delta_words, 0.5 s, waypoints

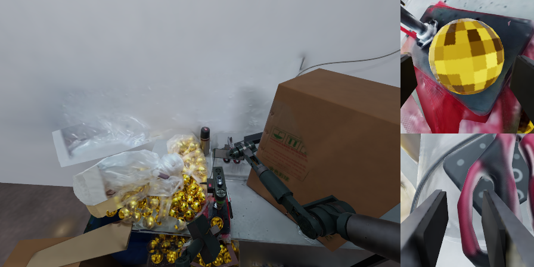R 138 732 685, -2 75 66, 99 8 -6, 24. L 61 831 339, 41 64 64, 49 44 -75, 67. Base. Camera 891, 0 64 77, 100 0 0

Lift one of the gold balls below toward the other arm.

R right 29 up 53 near 87 tipnear 10 ccw 15 tipright 4 close 1 L left 62 up 40 near 10 tipnear 13 ccw 20 tipright 3 close 1
